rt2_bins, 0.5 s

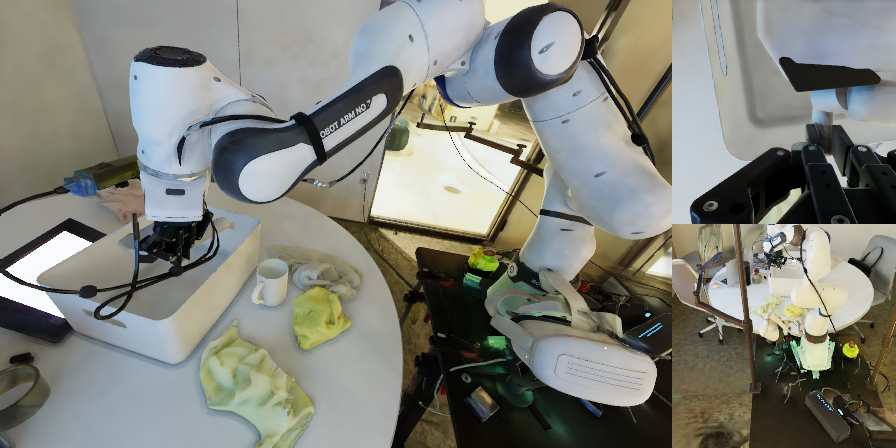R 755 193 235, 22 -10 -97, -24 -97 5, 16. Camera 454 548 594, 5 -85 -53, -98 -15 14

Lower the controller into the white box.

0 153 122 74 151 127 128 255
